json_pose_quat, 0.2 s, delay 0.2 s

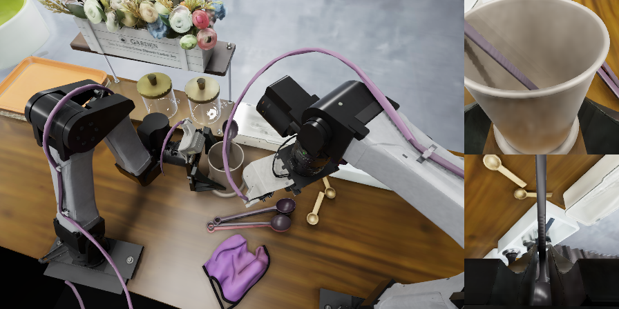R 227 -132 203, 24 -2 -97, 77 61 18, 11. L 253 58 52, 0 -100 -6, -100 0 -1, 84. Camera -74 -32 694, 51 11 -85, 22 -98 0
{"right": {"position": [0.227, -0.132, 0.203], "rotation": [0.112, 0.438, 0.891, 0.046], "gripper": 0.011}, "left": {"position": [0.253, 0.058, 0.052], "rotation": [0.481, 0.513, -0.518, 0.486], "gripper": 0.084}}

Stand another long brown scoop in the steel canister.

{"right": {"position": [0.256, -0.075, 0.234], "rotation": [0.246, 0.301, 0.922, 0.003], "gripper": 0.000}, "left": {"position": [0.252, 0.059, 0.050], "rotation": [0.486, 0.523, -0.513, 0.477], "gripper": 0.066}}
